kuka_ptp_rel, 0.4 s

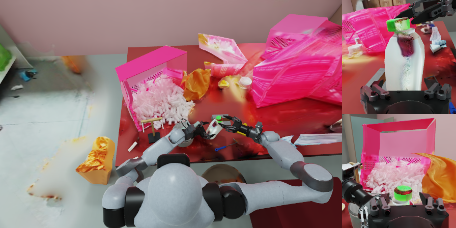R joints -121 -6 57 86 85 25 -50, 509 -347 245, 64 74 -21, 76 -65 0, 68. L joints 24 -85 28 -76 -19 20 18, 515 -312 126, 33 -88 -34, -94 -31 -11, 90. Camera -115 19 1256, 56 -4 -83, -6 -100 0

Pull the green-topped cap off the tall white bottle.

R: PTP_REL {A1 -1.00, A2 -1.67, A3 -0.01, A4 0.09, A5 0.99, A6 0.87, A7 1.08}
R: GRIP(68.0)
L: PTP_REL {A1 -2.72, A2 -0.62, A3 3.64, A4 2.63, A5 -3.64, A6 -1.69, A7 -2.42}
